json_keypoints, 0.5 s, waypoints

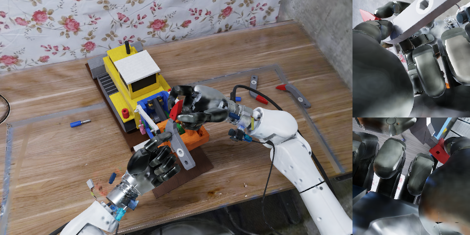R 407 -13 384, -35 71 61, -89 -45 2, 13, tips 54 -142 239, 54 -166 239, 48 -134 149, 70 -130 139, 78 -143 115. L 390 4 341, 12 -65 75, 40 -67 -63, 10, tips -21 146 234, -23 164 234, -7 147 143, 14 148 139, 24 161 123. Camera 64 92 893, 54 -16 -83, -29 -96 0
{"right": {"points": [448.7, -98.3, 311.0, 422.0, -5.2, 383.8, 392.2, -20.4, 384.5], "thumb": [53.5, -142.1, 238.9], "index": [53.9, -166.3, 239.0], "middle": [48.3, -134.0, 149.2], "ring": [70.3, -130.1, 139.1], "little": [78.3, -142.9, 115.4]}, "left": {"points": [376.5, 81.5, 249.9, 396.4, -6.1, 330.9, 384.2, 14.2, 350.1], "thumb": [-21.3, 146.2, 233.9], "index": [-22.7, 164.5, 233.9], "middle": [-6.8, 147.5, 142.7], "ring": [13.8, 148.2, 139.1], "little": [24.2, 161.2, 122.7]}}

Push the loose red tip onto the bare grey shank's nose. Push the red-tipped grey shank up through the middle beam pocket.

{"right": {"points": [447.6, -94.3, 300.9, 414.9, -4.3, 374.0, 397.1, -13.4, 374.5], "index": [54.0, -166.2, 239.0], "ring": [70.2, -130.1, 139.0]}, "left": {"points": [376.4, 81.4, 249.4, 394.4, -2.9, 333.5, 386.4, 10.4, 346.2], "thumb": [-21.4, 146.1, 234.0], "index": [-22.7, 164.6, 234.0], "middle": [-6.8, 147.5, 142.6]}}
